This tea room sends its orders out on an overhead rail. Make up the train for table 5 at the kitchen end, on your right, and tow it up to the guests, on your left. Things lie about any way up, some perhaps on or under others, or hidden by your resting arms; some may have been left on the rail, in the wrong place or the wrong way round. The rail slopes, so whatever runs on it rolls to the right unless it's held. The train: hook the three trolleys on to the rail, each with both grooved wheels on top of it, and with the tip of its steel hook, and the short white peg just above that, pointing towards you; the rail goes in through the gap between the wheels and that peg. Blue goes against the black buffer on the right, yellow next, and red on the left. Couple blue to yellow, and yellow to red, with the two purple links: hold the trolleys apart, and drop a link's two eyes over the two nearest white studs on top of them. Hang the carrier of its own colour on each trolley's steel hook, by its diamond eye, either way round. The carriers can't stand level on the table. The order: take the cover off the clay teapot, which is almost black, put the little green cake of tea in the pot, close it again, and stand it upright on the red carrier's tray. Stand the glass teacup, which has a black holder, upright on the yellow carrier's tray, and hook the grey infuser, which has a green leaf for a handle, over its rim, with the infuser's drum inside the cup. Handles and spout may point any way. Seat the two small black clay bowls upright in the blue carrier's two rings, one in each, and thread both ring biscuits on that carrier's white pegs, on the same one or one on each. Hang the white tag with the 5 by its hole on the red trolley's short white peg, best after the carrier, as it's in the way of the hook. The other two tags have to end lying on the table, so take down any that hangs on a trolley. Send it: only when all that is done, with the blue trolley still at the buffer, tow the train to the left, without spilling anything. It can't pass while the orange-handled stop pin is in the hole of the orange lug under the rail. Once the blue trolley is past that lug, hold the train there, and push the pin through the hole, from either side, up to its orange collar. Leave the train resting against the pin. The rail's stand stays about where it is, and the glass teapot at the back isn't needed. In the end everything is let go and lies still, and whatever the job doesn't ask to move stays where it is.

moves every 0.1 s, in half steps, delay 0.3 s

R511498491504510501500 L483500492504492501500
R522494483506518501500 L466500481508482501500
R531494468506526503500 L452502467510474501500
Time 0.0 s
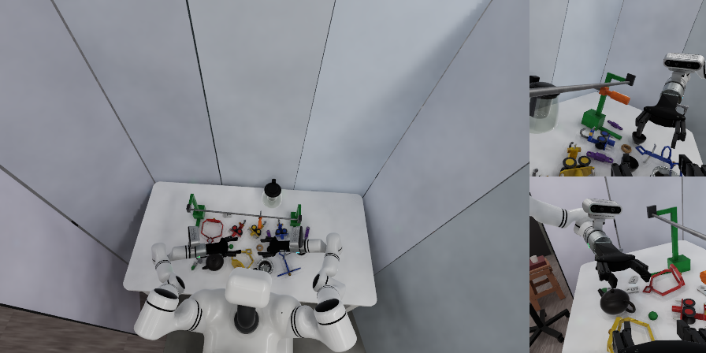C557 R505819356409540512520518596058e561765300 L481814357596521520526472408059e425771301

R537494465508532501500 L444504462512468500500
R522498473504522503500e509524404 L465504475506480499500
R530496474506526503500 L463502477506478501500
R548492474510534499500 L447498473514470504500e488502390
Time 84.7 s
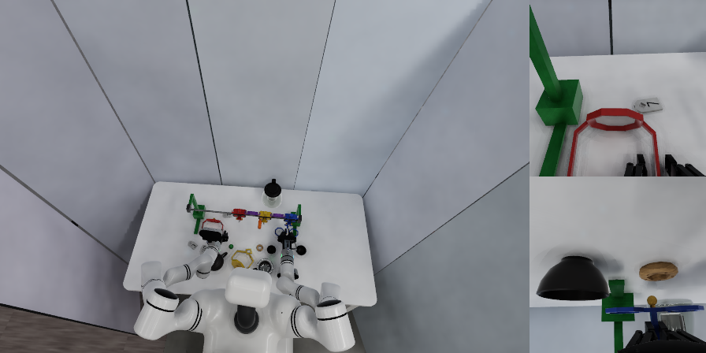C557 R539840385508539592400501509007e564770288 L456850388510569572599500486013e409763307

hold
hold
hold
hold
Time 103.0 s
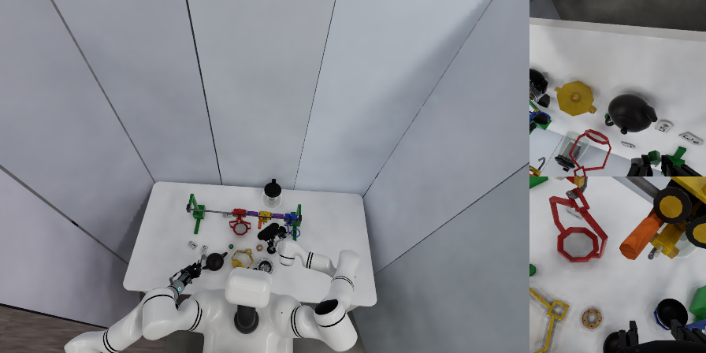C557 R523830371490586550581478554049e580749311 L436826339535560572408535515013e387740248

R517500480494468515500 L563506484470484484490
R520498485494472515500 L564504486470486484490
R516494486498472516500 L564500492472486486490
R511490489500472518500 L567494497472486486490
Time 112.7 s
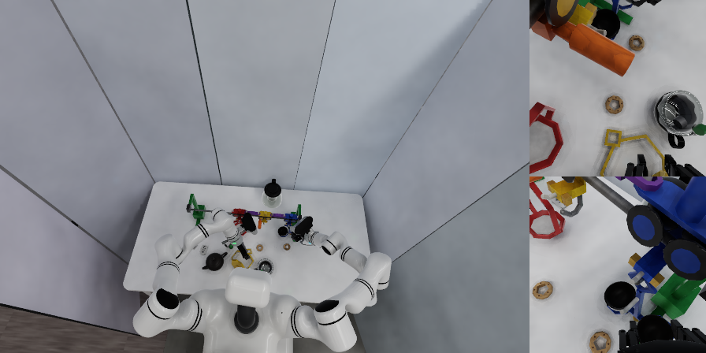C557 R550835380473583548575487565044e598735304 L489832352527596489538479410022e426751328

L463498507511468511500
L456498510513470510500
L452506512513468506500e472528466
L459510509514470502500e473530460
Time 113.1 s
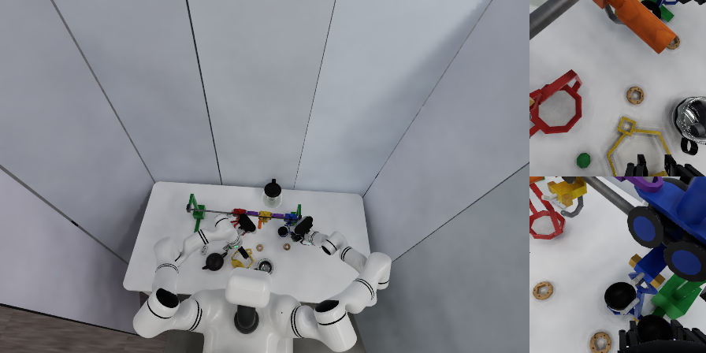C557 R550835380473583548575487565044e598735304 L486832353520598501561488421022e424753325

L476508501506482501500
L486514498504488501500
L487518504506486499500
L490520501504488499500
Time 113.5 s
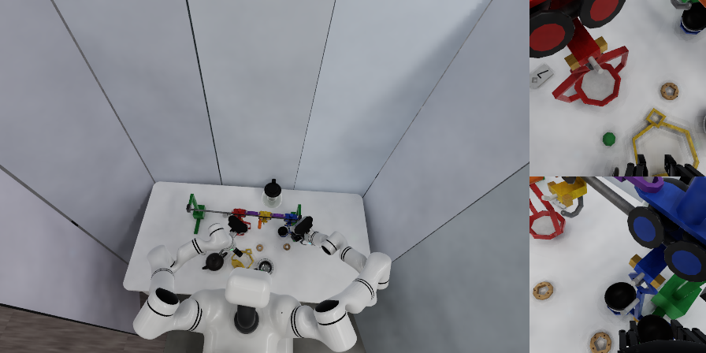C557 R550835380473583548575488565044e598735304 L477833356514598514576498436022e419758319

L496512499502492498500
L500512498
L502512498500496500500
L502512498
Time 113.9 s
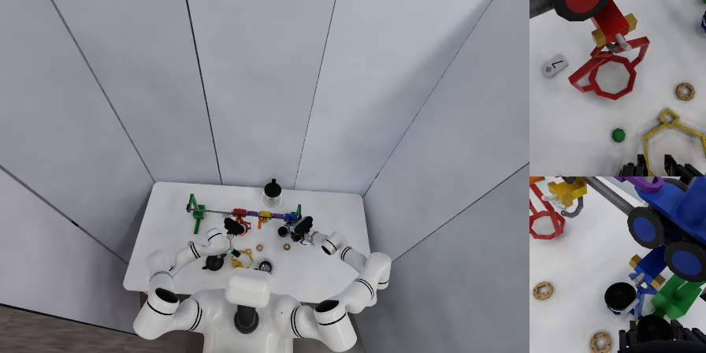C557 R550834380473583548575488565044e598735304 L474836357513597519582500443022e417760316

L502512498500498498500
L500512500
L498512498500496500500
L502506498
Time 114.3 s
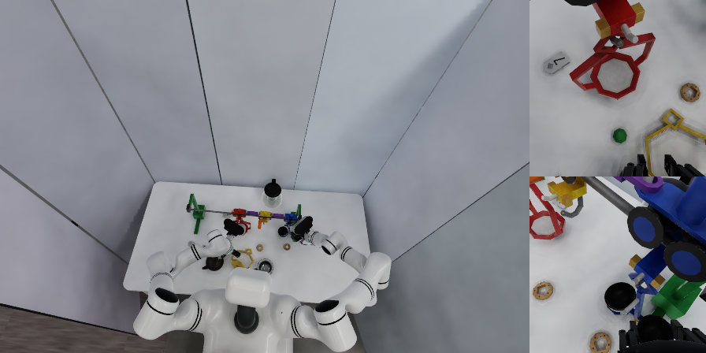C557 R550835380473583548575487565044e598735304 L474839357513597520583501444022e418761315

L504502497
hold
hold
hold
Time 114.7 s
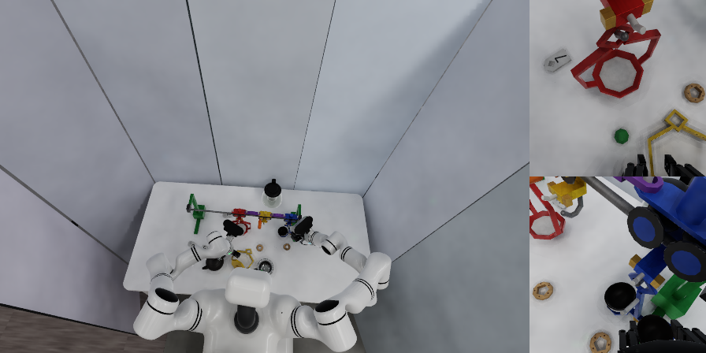C557 R550835380473583548575487565044e598735304 L473840358512597520584501446022e418762314

R501500504503500496490
R505498509503500492490
R501506508
R500512512
R500514512 L502514502
R499514508 L503528504
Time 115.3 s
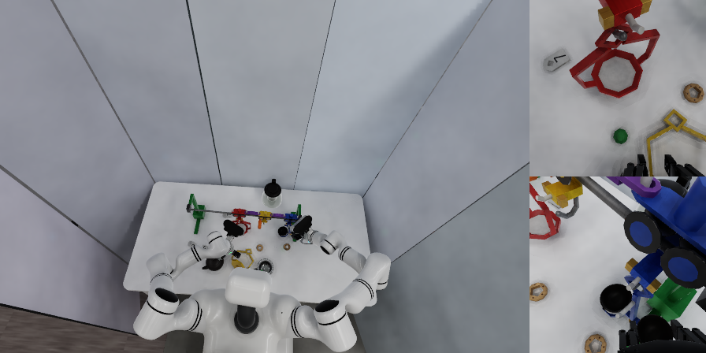C557 R550834382475583549575484564044e597736305 L474840357512597520584500446022e418762314

R500510502 L502522502
R500508500 L502518502
R500508498 L501520504
R501510496 L502522502
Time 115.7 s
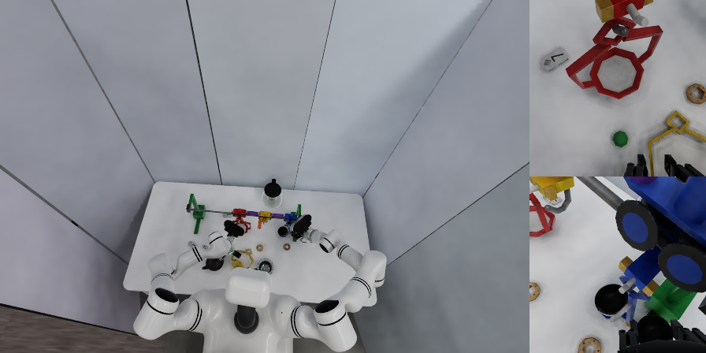C557 R551837384476583549575484564044e595737306 L474844358513597520584500446022e419762314

R500510498 L502518502e499494506
R503510496 L502514502e499494508
R501506496 L499506506
R500506498 L499506504
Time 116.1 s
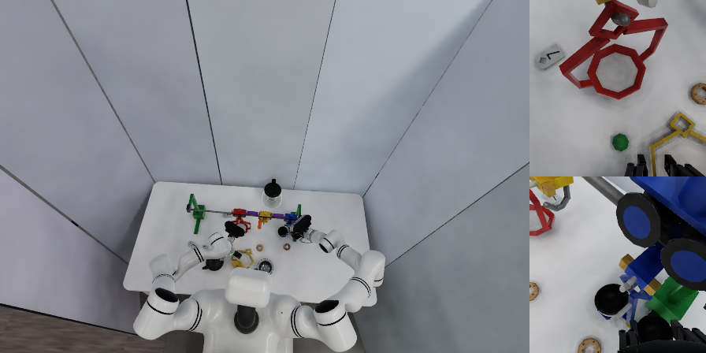C557 R551838384475583549575484564044e595738306 L475848358513597520584500446022e420763314

R503508496 L502510502
R503508496 L502512500
R502508498 L502510502
R503506496 L500504502500500500477
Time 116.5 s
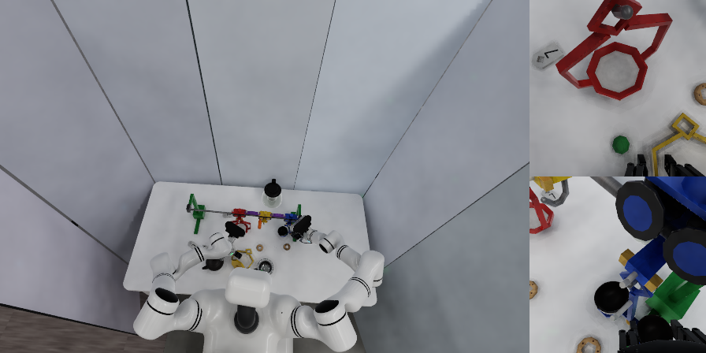C557 R551839384475583549575484564044e595738307 L475849359513597520584500446022e420762314

R503506496 L500500500500500500477e495494505
R503504494 L500500500500502500488
R503504494
R503504494
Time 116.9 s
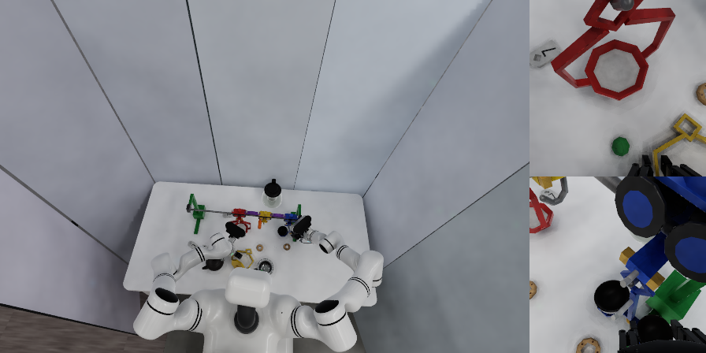C557 R551840384475583550575484564044e594739307 L475851359512597520584500447008e421762314

R505504495
R503504494
R503504496
R502502498
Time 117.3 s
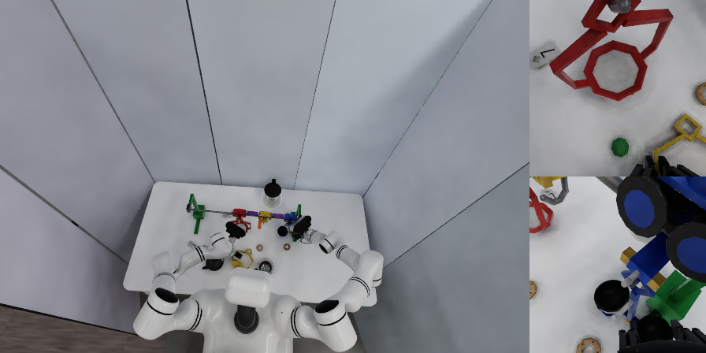C557 R551840384475583550575484564044e594739307 L475851360513597520584500446004e420762315

R504502499
R502502498
hold
hold
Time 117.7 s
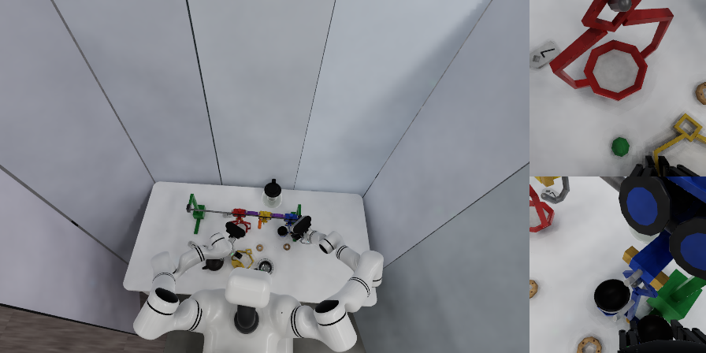C557 R551840384475583549575484564044e594739307 L475851359513597520584500446004e420762315

hold
hold
R502502498500500500514 L502488500
R504502499500500500509 L502476500
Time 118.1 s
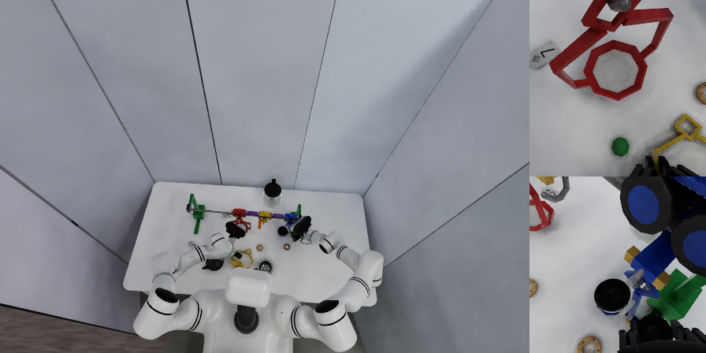C557 R551840384475583549575484564044e594739307 L475851359513597520584500446004e420762315

R505494495500500500507 L509466505506506497496
R501478496 L513460510511510493496
R499468490502496500500 L520458515515516492496
R502464484 L525458522519522490496
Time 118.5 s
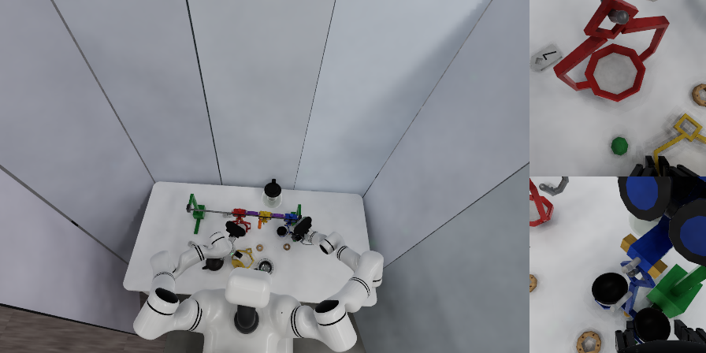C557 R552841383476584549575484564052e595738306 L476847360513597521584500445004e419761316

R495462479500488498500 L535456527526522485496
R490466472499480496500 L536454529528520484496
R480470471499472496468 L538452529530520486496
R471472472499466494468 L536450531532518490496
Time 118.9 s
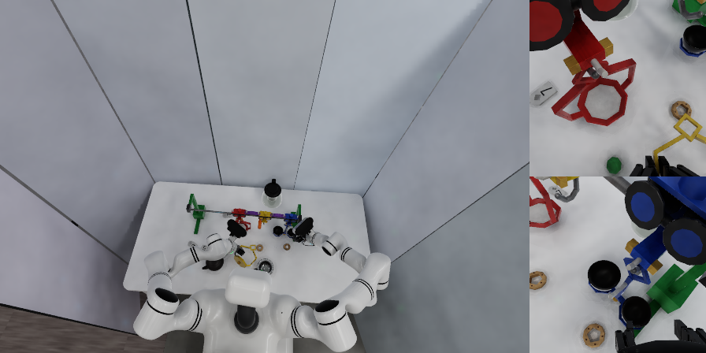C557 R553836379475584547573484567052e598735304 L481839363523592530576502435004e415760315

R465474473497466496479 L536450529533514492496
R461474475499464496495 L536452529533512494496e504520472
R462476471498464498500 L535456525529508496496
R462478469498464500500 L531460522523504495496
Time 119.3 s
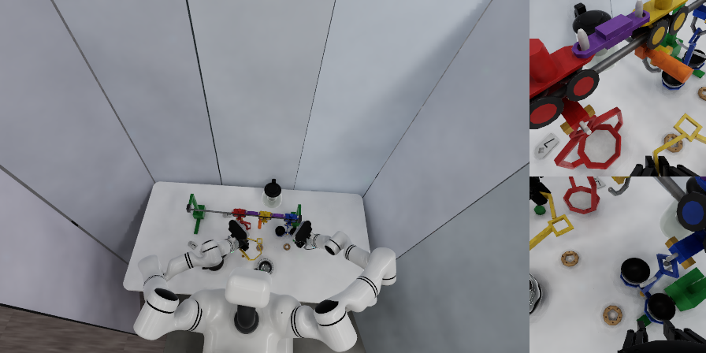C557 R550832371471587539556483581023e601727306 L489829370536581546567512427004e411761311

R464480469498466500500e503502496 L521478511512502498496
R462478469498464500500e503504496 L508492501
R463482463498464502500
R463482463498466502500
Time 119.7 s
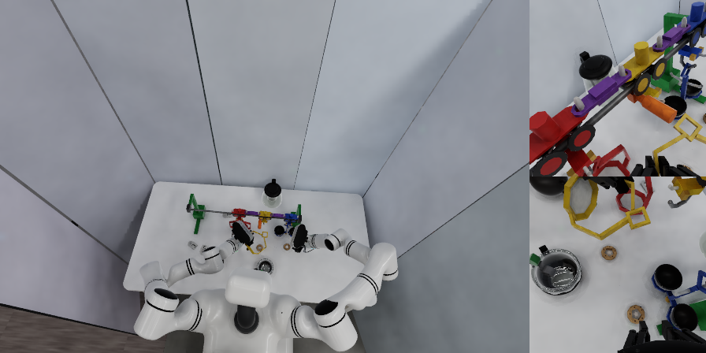C557 R544829363465589528531483594020e600723308 L495820375541571558564524426004e412764307

R460482466499464504500
R460480470501462504500
R458478482501464504500
R457476490501464506500
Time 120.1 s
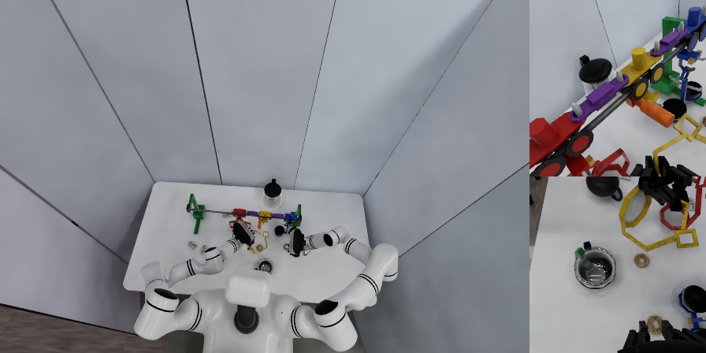C557 R537826354459590514500485599020e600723308 L496820375541570558563524427004e412764307

R451472504501464508500
R451474508501464508500
R443470517503464508500
R445472517503464508500
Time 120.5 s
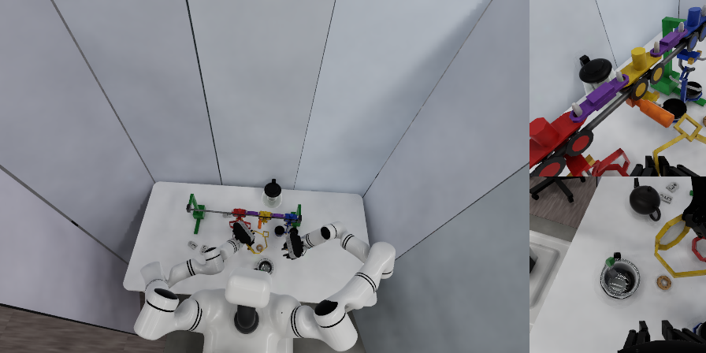C557 R532823351455589504478485596020e598724310 L496820375541570558563524427004e412764307

R443472519503464510500e445522537
R448474515502468512500e445522533
R461484507501480508500
R465492505501486506500
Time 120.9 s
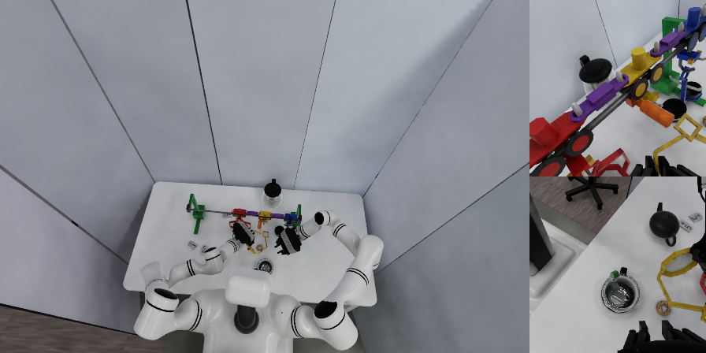C557 R522817354451587491451482585020e589727318 L496820375541570558563524427004e412764307

R465498507503484506500
R465498507503486506500
R473496506501492504500
R479500505501496504500
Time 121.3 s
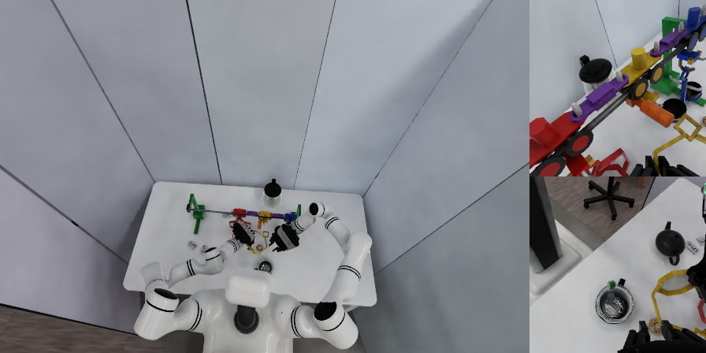C557 R518816354450585484442480579020e582730322 L496820375541570558563524427004e412764307

R481502504
R481502504502496502500
R481504506
R481504506504496503500
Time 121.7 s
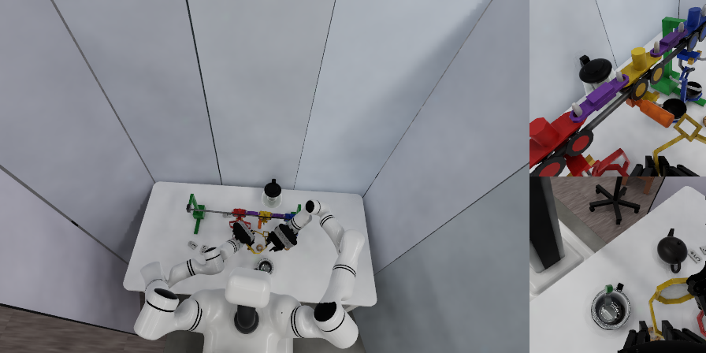C557 R514817354449584481438479576020e577731324 L496820375541570558563524427004e412764307

R483504504
R489502507
R491498507
R493498507
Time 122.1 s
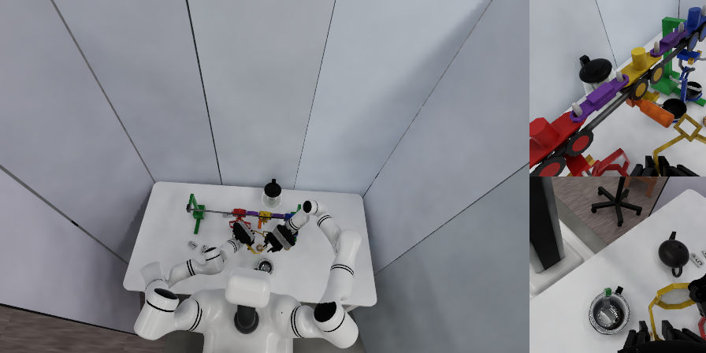C557 R512818354449584481437478574020e575732324 L496820375541570558563524427004e412764307

R493498507
R493498505
R493496505
R496496503
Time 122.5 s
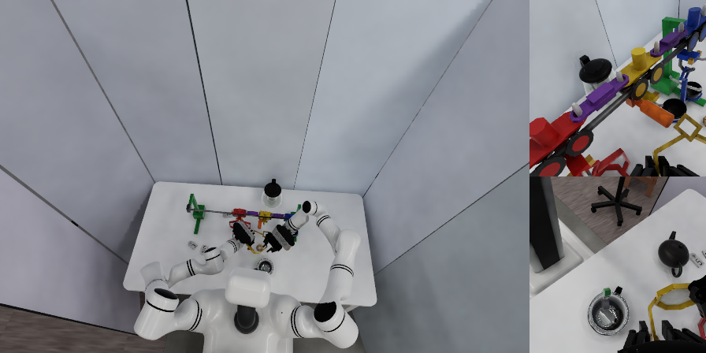C557 R511819354449584481437478574020e575732324 L496820375541570558563524427004e412764307

R497498504
hold
hold
hold
